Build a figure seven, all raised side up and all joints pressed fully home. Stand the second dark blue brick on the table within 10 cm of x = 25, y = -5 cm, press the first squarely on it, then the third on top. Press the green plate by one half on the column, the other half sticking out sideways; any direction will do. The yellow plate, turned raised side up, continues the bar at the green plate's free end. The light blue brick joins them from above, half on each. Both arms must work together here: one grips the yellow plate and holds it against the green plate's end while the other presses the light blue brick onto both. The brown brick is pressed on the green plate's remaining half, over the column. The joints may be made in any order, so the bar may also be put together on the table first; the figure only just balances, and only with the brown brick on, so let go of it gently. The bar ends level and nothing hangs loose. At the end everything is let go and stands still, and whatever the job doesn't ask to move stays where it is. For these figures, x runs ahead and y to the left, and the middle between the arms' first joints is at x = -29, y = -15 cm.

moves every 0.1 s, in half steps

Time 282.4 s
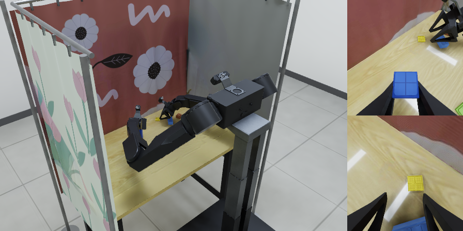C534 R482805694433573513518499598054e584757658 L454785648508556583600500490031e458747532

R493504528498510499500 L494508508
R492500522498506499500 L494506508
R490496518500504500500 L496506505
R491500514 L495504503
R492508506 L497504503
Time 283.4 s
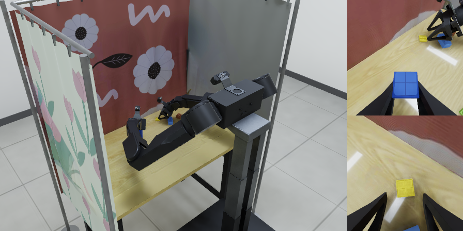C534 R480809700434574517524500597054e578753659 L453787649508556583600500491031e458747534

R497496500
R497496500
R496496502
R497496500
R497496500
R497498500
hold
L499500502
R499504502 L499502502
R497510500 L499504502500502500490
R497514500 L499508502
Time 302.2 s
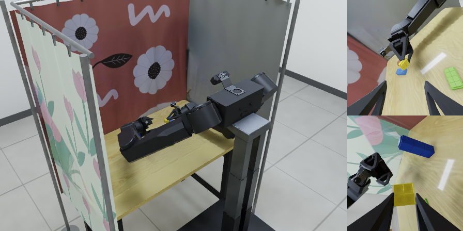C534 R493789659415520451502594535032e595778633 L476778637575520563535569436057e452735537

R519488446468496510490 L526494493520530514500
R522490448465498510490 L531492497523532514500e504504524
R524486450464500512490 L533494498520530514500e505504525
R516480443463500513490e531516466 L531492500521528509500
R515474442463498516490e536512473 L531492494521532512500
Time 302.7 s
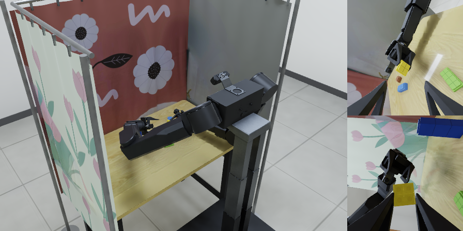C534 R497784647414492449489599501032e600782623 L483778633588521544508583445057e452735541

R521488440471494510490 L529494496520532514500
R529494459470498508490 L528494500520528514500
R520494470479500506490e527506483 L520494504514518509500
R509490474482500506490e522502495 L518494500511516506500
R510490466485494506490 L518494497514520509500e496482523
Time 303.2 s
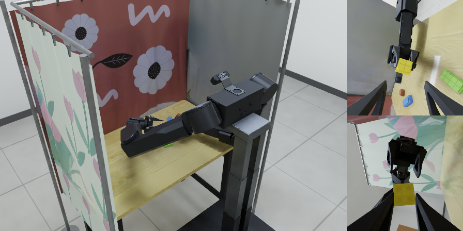C534 R500781635418472451482595476032e606785616 L488778630593526526487590459057e452734546

R515494482488500505490 L520492501515520507500e495478527
R513504487492500501490 L512492505506512505500
R509500489493500502490e516500503 L512496505505510504500
R506492492492500504490e515500507 L514498499509514505500
R506500487 L513496503507510504500
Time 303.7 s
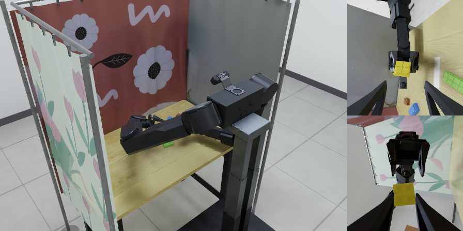C534 R502779632419465453479592468032e608785615 L491777629594528517478592468057e452732549

R508504499 L514496509e496480520
R509506502 L514498509e495478519
R509506502 L515502504502504504500
R509506502 L515500504
R507506501 L512496505
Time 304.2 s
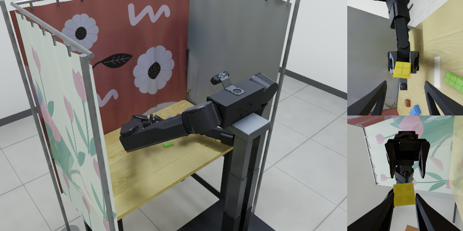C534 R502780632419466453479592468032e608785615 L493778630594529517477592469057e451729551

R504504501 L510496503
L510496503
L510496503
L507496504
L506498502
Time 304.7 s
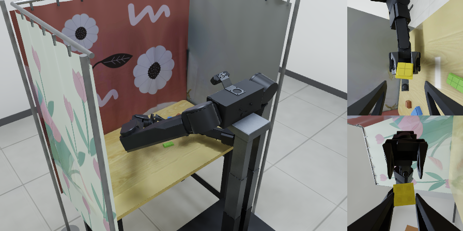C534 R502780632419466453480593468032e609785615 L494778630594529516477592470057e452729551

hold
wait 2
L502500501499502502500
L506500502
L515502504502504507500
L517502504504504508500
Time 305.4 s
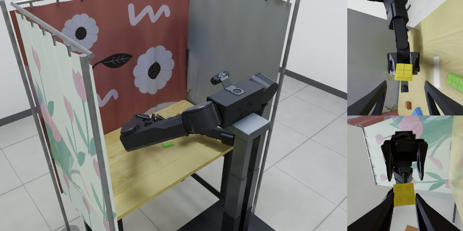C534 R502780632419466453480593468032e609785615 L495778631594531515474592470057e452729552

L516498500502504504500e497482513
L513500500499504504500e497480516
L510502501499504507500
L513502503502504504500
L514502502
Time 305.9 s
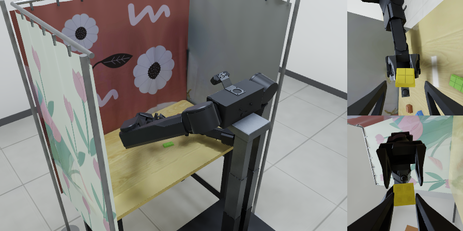C534 R502780632419466453480593468032e609785615 L499778631593535512470591472057e451726554

L512502502500502503500
L508504499e498488509
L507502498e498486509
hold
hold
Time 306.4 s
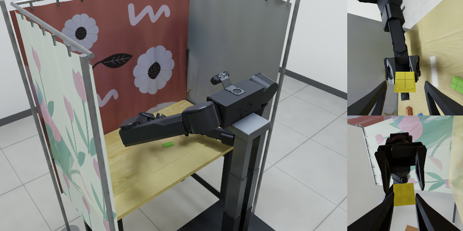C534 R502780632419466453480593468032e609785615 L501779631592536512468590472057e451725556

hold
hold
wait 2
L500498500500500500460
L500500500500500500460
L500500500500500500460
